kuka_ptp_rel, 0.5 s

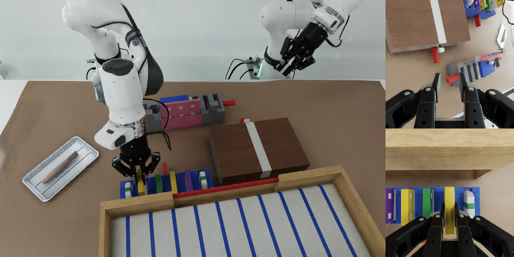R joints 15 23 4 -99 -11 143 19, 707 -160 147, 36 5 -93, 15 -99 1, 17. L joints -2 -57 1 -165 -46 125 21, 354 300 255, 37 -59 -72, -8 -79 60, 30. Camera 1060 -13 860, -60 1 -80, 1 100 0

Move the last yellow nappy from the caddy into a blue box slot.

R: PTP_REL {A1 -0.16, A2 2.35, A3 -0.01, A4 -0.91, A5 -1.07, A6 3.26, A7 0.98}
R: GRIP(0.1)
L: GRIP(30.4)
